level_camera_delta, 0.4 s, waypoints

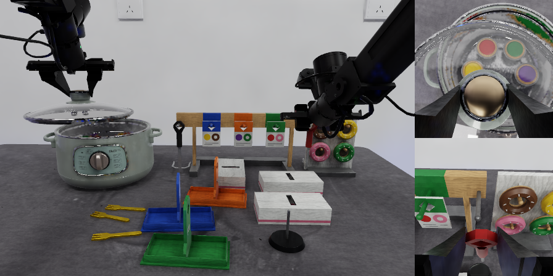R 249 157 726, 4 46 89, 100 0 -4, 30. L -293 75 711, -9 79 60, 99 1 14, 46. Camera 309, 0 25 97, 100 0 0

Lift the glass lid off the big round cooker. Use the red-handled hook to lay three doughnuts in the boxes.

R544464480501498500470 L476481446506500500454
